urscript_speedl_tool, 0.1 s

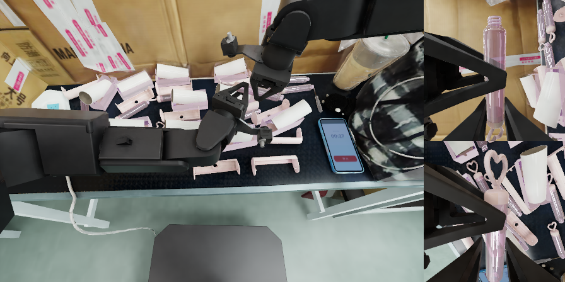R 110 322 305, -10 99 3, 32 0 95, 28. L 71 324 315, 49 -5 87, 0 100 5, 20. Base. Camera 484, 0 88 48, 100 0 0

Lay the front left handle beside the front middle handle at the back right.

speedl(in_tool([0.000, 0.000, 0.000, 0.00, 0.00, 0.00]), a=5) # right
rq_move(255) # right
speedl(in_tool([0.000, 0.000, 0.000, 0.00, 0.00, 0.00]), a=5) # left
rq_move(255) # left
set_base([0.000, 0.000, 0.00])
